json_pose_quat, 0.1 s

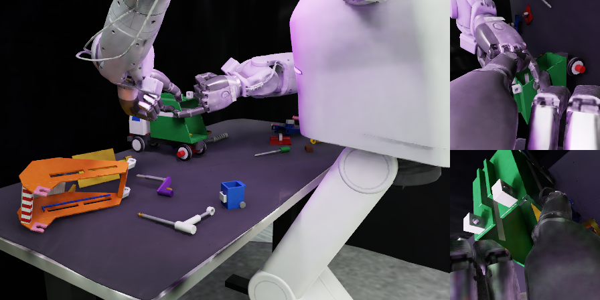R 522 6 156, 98 6 -20, 6 -100 -1, 82, tips -50 -49 203, -52 -147 200, -18 -75 99, 1 -78 91, 19 -87 80. L 433 158 183, -39 -81 -44, 74 1 -67, 21, tips -42 81 195, -40 109 195, -17 75 101, 3 76 93, 21 82 84. Camera -227 922 338, 54 -80 -26, -83 -56 0
{"right": {"position": [0.522, 0.006, 0.156], "rotation": [0.021, -0.775, -0.021, -0.631], "gripper": 0.082, "thumb": [-0.050, -0.049, 0.203], "index": [-0.052, -0.147, 0.200], "middle": [-0.018, -0.075, 0.099], "ring": [0.001, -0.078, 0.091], "little": [0.019, -0.087, 0.080]}, "left": {"position": [0.433, 0.158, 0.183], "rotation": [0.072, 0.470, 0.707, -0.524], "gripper": 0.021, "thumb": [-0.042, 0.081, 0.195], "index": [-0.040, 0.109, 0.195], "middle": [-0.017, 0.075, 0.101], "ring": [0.003, 0.076, 0.093], "little": [0.021, 0.082, 0.084]}}

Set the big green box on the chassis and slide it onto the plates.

{"right": {"position": [0.521, 0.006, 0.157], "rotation": [0.021, -0.775, -0.020, -0.631], "gripper": 0.045}, "left": {"position": [0.433, 0.158, 0.182], "rotation": [0.073, 0.470, 0.707, -0.523], "gripper": 0.022, "thumb": [-0.041, 0.082, 0.195]}}
